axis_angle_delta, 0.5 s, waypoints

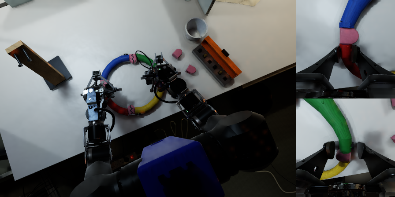R 291 -136 18, 17 -6 -98, -28 -96 1, 61. L 335 118 20, 25 -7 -97, -27 -96 0, 30. Camera 93 12 919, 14 -6 -99, -41 -91 0

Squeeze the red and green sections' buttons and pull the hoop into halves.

right position: 0.2 0.2 0.2; rotation: 0.79 -0.43 0.44 1.1; gripper: 1.8
left rotation: 0.26 0.61 -0.75 0.1; gripper: 0.0
